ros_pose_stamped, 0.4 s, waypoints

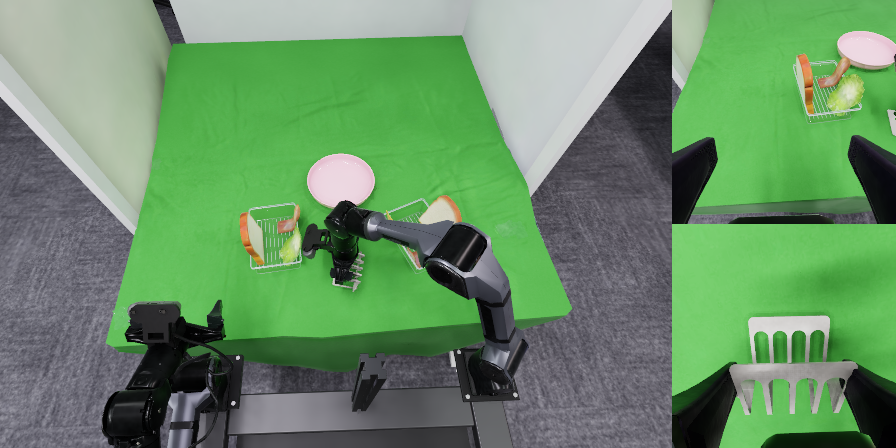R 265 -8 61, -1 -2 -100, 97 -24 0, 77. L 109 302 248, 86 -1 -51, -3 -100 -3, 100. Camera -140 28 933, 52 -2 -86, -5 -100 -1
right_pose: {position: {x: 0.2654, y: -0.0083, z: 0.0614}, orientation: {x: 0.788, y: 0.615, z: -0.009, w: 0.006}}
right_gripper: {position: 0.0768}
left_pose: {position: {x: 0.1093, y: 0.3015, z: 0.2484}, orientation: {x: -0.870, y: 0.021, z: -0.493, w: 0.004}}
left_gripper: {position: 0.0998}

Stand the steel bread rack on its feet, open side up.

right_pose: {position: {x: 0.2467, y: -0.0131, z: 0.0921}, orientation: {x: 0.721, y: 0.671, z: 0.172, w: 0.038}}
right_gripper: {position: 0.0705}
